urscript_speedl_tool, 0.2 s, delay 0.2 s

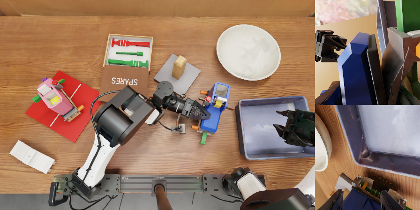R 399 629 151, -16 85 50, -20 47 -86, 39. L 186 715 183, 93 2 -36, 5 98 18, 45. Camera 816, 1 95 30, 100 -1 0

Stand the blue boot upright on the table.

speedl(in_tool([0.000, 0.000, 0.000, 0.00, 0.00, 0.00]), a=5) # right
rq_move(154) # right
speedl(in_tool([0.013, 0.017, 0.012, 0.01, 0.03, 0.02]), a=5) # left
rq_move(254) # left
